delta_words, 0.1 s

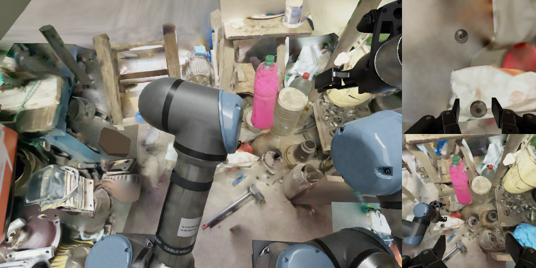R 306 399 344, 4 89 46, 100 -1 -8, 87. L 89 1005 486, 0 100 0, 99 0 -17, 51. Camera 1078, -3 87 50, 100 3 0

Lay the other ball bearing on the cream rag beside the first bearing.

L left 4 up 7 away 82 cw 21 open 7
